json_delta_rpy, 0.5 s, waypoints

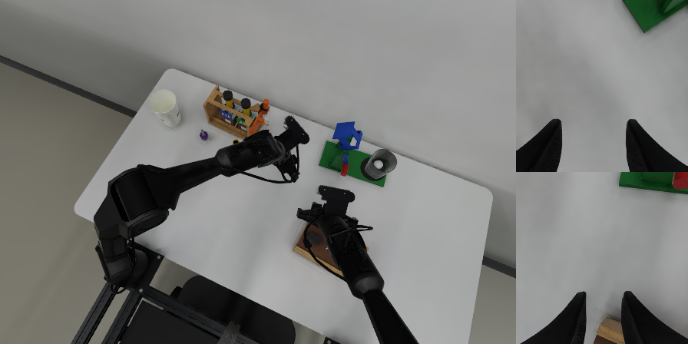R 334 -98 121, 49 25 -84, 28 -95 -12, 23. L 425 45 138, 41 -13 -91, -47 -88 -9, 40. Camera 109 -19 869, 31 14 -94, 42 -91 0

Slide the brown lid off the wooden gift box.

{"right": {"position": {"x": -71.3, "y": -129.1, "z": -17.7}, "rotation": {"roll": -8.6, "pitch": 21.9, "yaw": -16.5}, "grip": 0.24}, "left": {"position": {"x": -65.3, "y": -64.7, "z": -4.8}, "rotation": {"roll": 1.4, "pitch": 2.6, "yaw": -27.0}}}
